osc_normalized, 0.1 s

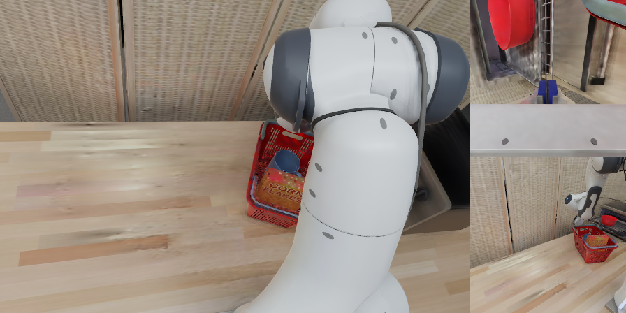R 553 -307 155, -2 -80 -60, 1 60 -80, 0. Camera -16 245 806, 51 -29 -81, -17 -96 24

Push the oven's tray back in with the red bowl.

[0.006, -0.023, -0.048, -0.048, 0.000, 0.008, 1.00]
